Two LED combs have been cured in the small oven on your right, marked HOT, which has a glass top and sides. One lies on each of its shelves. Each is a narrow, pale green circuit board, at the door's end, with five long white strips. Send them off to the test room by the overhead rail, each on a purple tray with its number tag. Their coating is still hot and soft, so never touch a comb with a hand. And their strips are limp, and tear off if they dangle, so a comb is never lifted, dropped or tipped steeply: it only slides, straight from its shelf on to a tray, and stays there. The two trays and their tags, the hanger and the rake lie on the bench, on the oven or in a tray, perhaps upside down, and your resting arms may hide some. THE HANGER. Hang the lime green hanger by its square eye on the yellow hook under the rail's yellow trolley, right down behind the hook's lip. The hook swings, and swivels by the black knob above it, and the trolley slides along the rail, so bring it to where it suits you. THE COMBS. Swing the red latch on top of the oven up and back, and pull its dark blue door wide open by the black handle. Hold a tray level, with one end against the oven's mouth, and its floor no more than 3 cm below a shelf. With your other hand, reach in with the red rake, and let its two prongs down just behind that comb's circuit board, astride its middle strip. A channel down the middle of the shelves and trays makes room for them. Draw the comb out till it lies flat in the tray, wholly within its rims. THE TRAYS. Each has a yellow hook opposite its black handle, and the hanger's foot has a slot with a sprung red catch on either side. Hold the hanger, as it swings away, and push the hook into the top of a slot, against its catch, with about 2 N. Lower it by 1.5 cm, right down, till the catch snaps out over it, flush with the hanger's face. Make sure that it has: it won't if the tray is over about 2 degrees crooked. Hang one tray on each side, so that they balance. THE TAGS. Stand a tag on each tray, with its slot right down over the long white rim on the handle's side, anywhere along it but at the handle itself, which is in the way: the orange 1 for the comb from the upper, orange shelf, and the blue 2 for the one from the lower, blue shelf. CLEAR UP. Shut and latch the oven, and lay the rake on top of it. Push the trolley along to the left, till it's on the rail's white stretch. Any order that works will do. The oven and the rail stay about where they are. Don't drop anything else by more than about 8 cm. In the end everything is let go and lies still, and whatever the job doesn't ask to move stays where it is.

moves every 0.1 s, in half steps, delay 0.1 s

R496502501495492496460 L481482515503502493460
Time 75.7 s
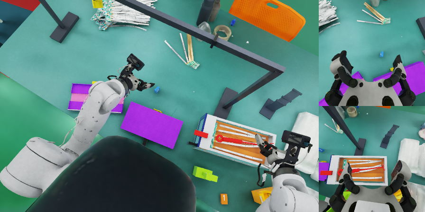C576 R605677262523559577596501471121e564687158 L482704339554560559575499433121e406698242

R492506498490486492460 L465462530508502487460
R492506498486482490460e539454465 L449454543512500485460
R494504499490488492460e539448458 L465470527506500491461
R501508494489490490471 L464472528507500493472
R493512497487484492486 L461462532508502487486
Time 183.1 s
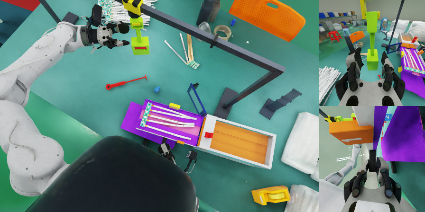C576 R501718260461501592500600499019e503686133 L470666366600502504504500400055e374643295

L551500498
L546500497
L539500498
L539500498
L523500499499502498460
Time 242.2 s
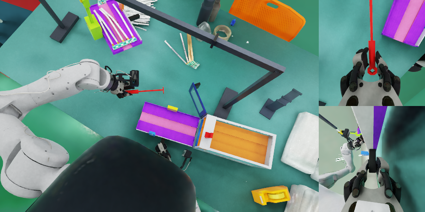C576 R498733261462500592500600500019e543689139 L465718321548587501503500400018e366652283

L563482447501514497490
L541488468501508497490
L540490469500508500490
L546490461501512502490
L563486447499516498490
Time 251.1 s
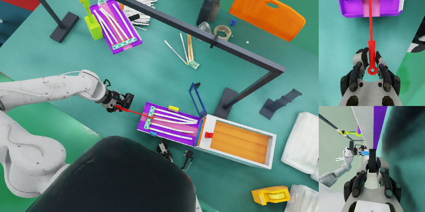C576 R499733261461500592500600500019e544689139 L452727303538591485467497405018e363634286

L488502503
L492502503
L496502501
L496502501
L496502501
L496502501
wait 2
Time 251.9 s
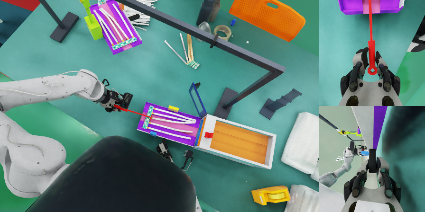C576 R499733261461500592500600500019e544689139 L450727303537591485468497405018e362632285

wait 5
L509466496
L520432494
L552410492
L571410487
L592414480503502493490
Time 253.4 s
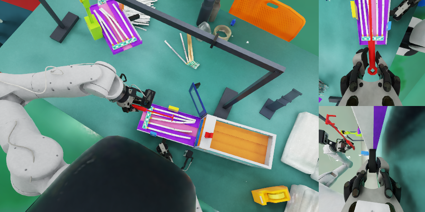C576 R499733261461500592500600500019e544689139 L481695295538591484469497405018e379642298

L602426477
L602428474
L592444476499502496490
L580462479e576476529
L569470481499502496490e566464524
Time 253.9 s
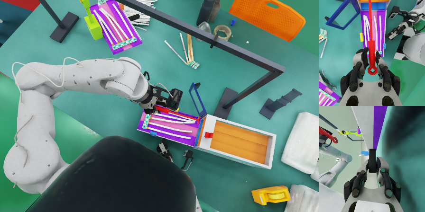C576 R499733261461500592500600500019e544689139 L503681290541590484469497405018e402646308

L546478489
L549486487
L563490483
L573488476e570466512
L550492484e540456510
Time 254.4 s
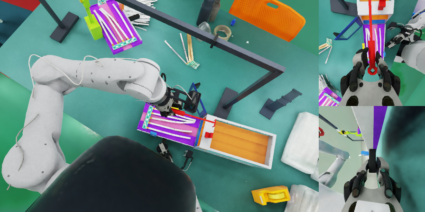C576 R499733261461500592500600500019e544689139 L518678286542589483468497405018e416642311

L548500490502500499490
L562506486
L573508476498502497490
L550504484e540478500
L546510487e539476498
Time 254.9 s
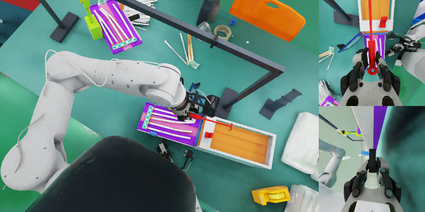C576 R499733261461500592500600500019e544689139 L532679283544588482468497405018e429638311

L558516486
L570522479501500497490
L547514484
L543518486
L558524483
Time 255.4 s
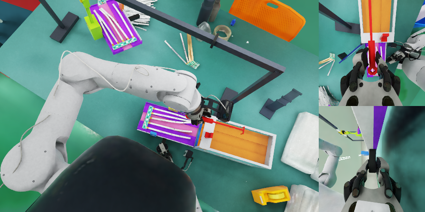C576 R499733261461500592500600500019e544689139 L545683281545588483468498405018e441637309

L566530476
L546520482
L545518485499500498490
L558522483
L566530476
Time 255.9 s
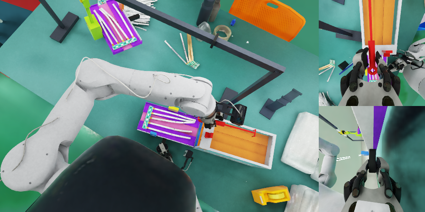C576 R499733261461500592500600500019e544689139 L559689277546587483469498405018e452639304

L546520482499502498490
L539520487
L540522488
L538524482
L532518486
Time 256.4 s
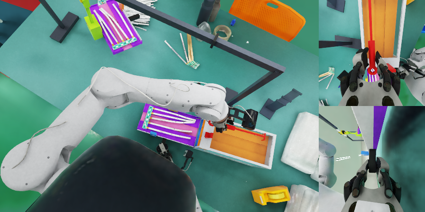C576 R499733261461500592500600500019e544689139 L570695274547587482468498405018e462640298

L525514491
L514514493
L506516494
L502516496
L503514493
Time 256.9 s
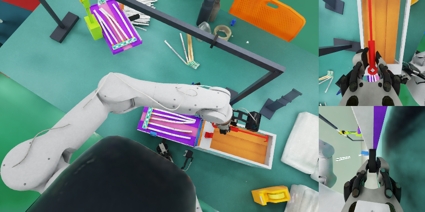C576 R499733261461500592500600500019e544689139 L573699274547587483468498405018e465642294

L503512493
L503512493
L503512493
L501508494499500498523
L501504494499500498523
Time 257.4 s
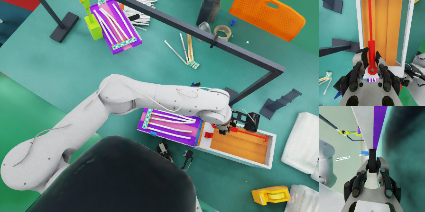C576 R499733261461500592500600500019e544689139 L574702273547586482468498405021e466643294

L501500497500500500519
hold
hold
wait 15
L490456507499500498500
L477412513501498497500
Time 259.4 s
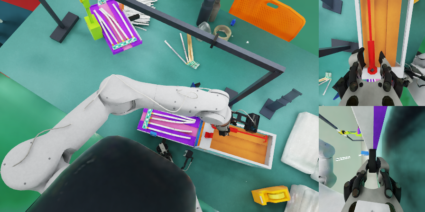C576 R499733261461500592500600500019e544689139 L573700272546587482468497405040e463642296

L462424530502494492515
L446464535501492490515
L434488541502490492510
L455492527501494494500e445522526
L456492524500496493500e445524522
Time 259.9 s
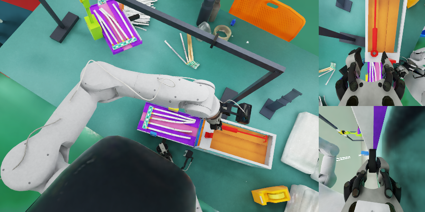C576 R499733261461500592500600500019e544689139 L561688280553584487474501403054e450641304

L444492527499494491500
L434492541500490493500
L455494527499494496500
L455494527500494493500
L444492532502492492500
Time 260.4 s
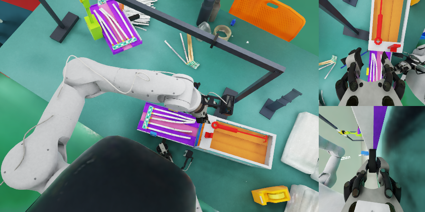C576 R499733261461500592500600500019e544689139 L549686286559580489479502402054e434644309

L434492541502490492500
L454494525501494494500e442518502
L454494528501492494500e441518498
L445492529499492491500
L434492541499490491500
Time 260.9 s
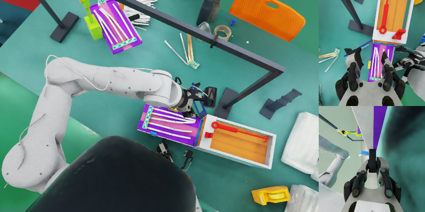C576 R499733261461500592500600500019e544689139 L535684294564576494486504401054e418646310

L454496528499494496500
L454494525501494494500
L445490529502492492500
L432492539502490492500
L453496526499494496500
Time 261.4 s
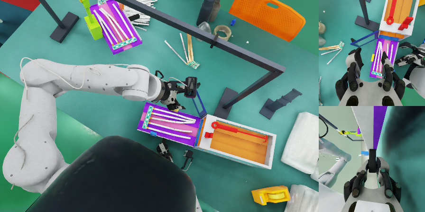C576 R499733261461500592500600500019e544689139 L522682302570572499493506400054e400645308

L453496526499494496500e444502479
L444492532502492492500e432498473
L434492541502490492500
L453496526499494496500
L454496528499492496500
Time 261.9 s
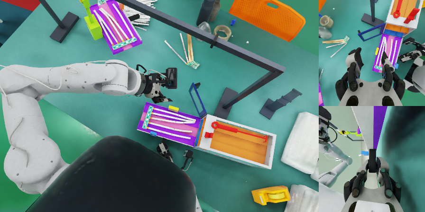C576 R499733261461500592500600500019e544689139 L509680309573568504499506400054e384642302

L445494533503492493500
L433494544503490493500
L453496531499492496500
L454496532499492496500
L447492537500494493500
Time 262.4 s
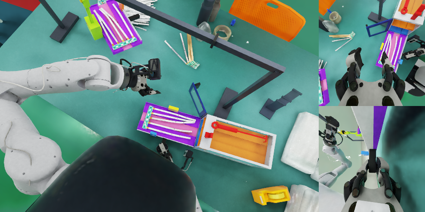C576 R499733261461500592500600500019e544689139 L498678316577563508506506400054e371636294

L435494547503490493500
L454496535502492496500
L454498532501492497500
L449492538500492493500
L436494552501490494500
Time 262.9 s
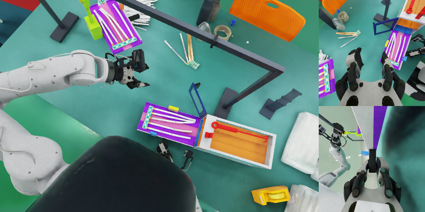C576 R499733261461500592500600500019e544689139 L485675326580558514512507401054e363629286

L454500535501492497500
L456498536501492497500
L450494540500494493500
L438494555500490493500
L456500538501492497500
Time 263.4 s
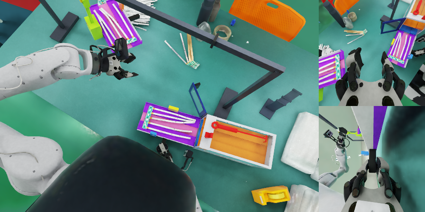C576 R499733261461500592500600500019e544689139 L473673336582553519519506402054e358622279

L459498536501492497500
L451494542501492494500
L438494555501490494500
L457498537499494496500
L457498537499492496500
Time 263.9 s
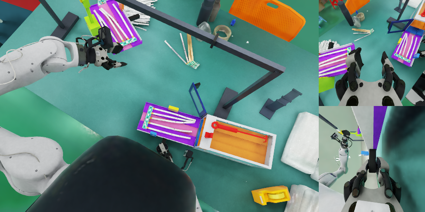C576 R499733261461500592500600500019e544689139 L463672346583549525525506403054e357619276

L451494542501492494500e498482494
L440494554501490494500e500482493
L456498536501494497500
L456498536499494496500
L452492543500492493500
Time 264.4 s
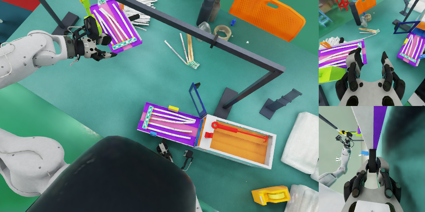C576 R499733261461500592500600500019e544689139 L452670355585544529530504405054e356617275

L440494554501490494500
L460496533502494496500
L461498535501492494500
L454496542500492493500
L441494553500490493500
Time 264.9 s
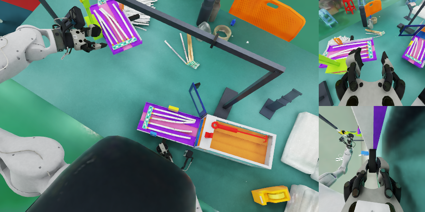C576 R499733261461500592500600500019e544689139 L440668366585539536537503407054e357618275

L461496535499494496500
L461498535499494496500
L455494541501494494500
L446492549501492494500
L461496535501494494500
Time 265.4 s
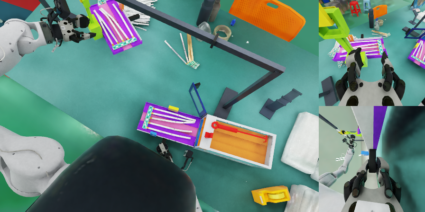C576 R499733261461500592500600500019e544689139 L429666377584535541543502410054e358620278

L469494530501494494500
L471496526499496496500
L471494526501496497500
L478494521501496497500
L483494518
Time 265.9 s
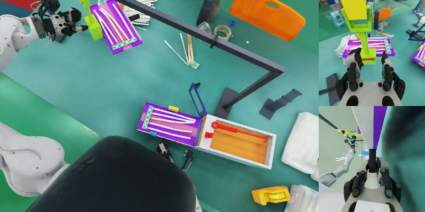C576 R499733261461500592500600500019e544689139 L422665383584532544547500412054e359623280

L487496513501498497500
L489496512
L489498509
L491498508501498497500
L489496509
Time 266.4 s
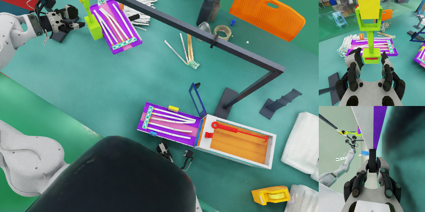C576 R499733261461500592500600500019e544689139 L419664386584530546548500412054e360625281

L491500508
L495500503
hold
hold
hold
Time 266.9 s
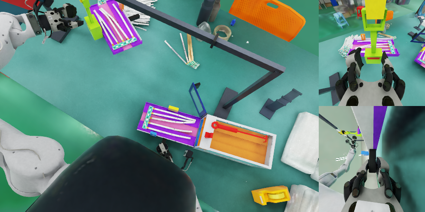C576 R499733261461500592500600500019e544689139 L418664387584529546548500412055e360626283

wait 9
L519506507
L539512513501502497500
L549514513
L541514516
L533510517
L533510517
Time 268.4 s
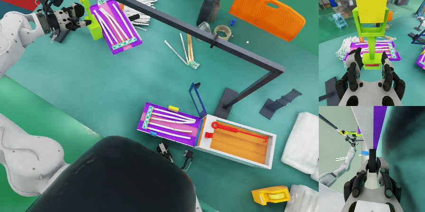C576 R499733261461500592500600500019e544689139 L427667391584528545547499412055e363629285

L519506511500500500460
L508502505500500500460
L499500503500500500460
L501502502500500500477
L501502502500500500481
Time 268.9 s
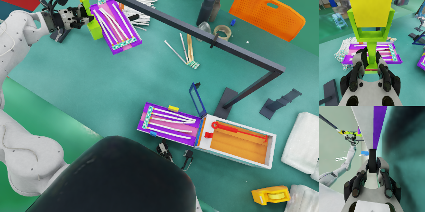C576 R499733261461500592500600500019e544689139 L429667392585529545547500412020e364631287

L501502502500500500481
L500502500500500500481
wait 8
L527500487500494500490
L555500474502488499490
L547500469
L550502467499498498490
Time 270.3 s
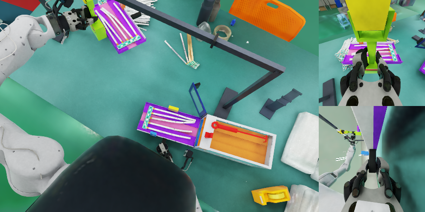C576 R499733261461500592500600500019e544689139 L436668389582527550552500415020e362628284

L554500472502490499490
L548500471
L550500467499498498490
L554500472501488497490
L546500472
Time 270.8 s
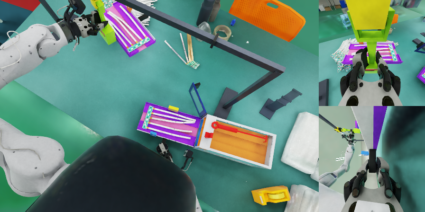C576 R499733261461500592500600500019e544689139 L446667384576526559561501421020e360626282

L552500466499498498490
L555500471502490499490
L550500470
L554500469499498496490
L558500472501490497490
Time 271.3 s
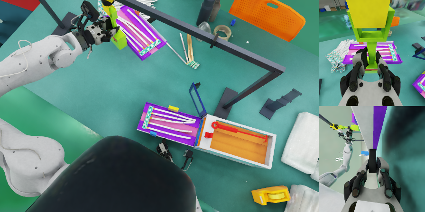C576 R499733261461500592500600500019e544689139 L456668379572525565566502425020e361626283

L551498469
L556498466499498498490
L556500473502490499490
L554498469
L556498466498498497490
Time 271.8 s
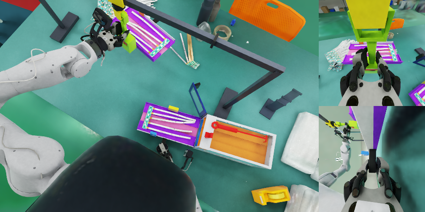C576 R499733261461500592500600500019e544689139 L469668372569523569571501429020e363630286

L556498473501490497490
L552498471
R484490508 L556498468501498497490
R465480516 L556498473502488499490
R467478512 L554498469
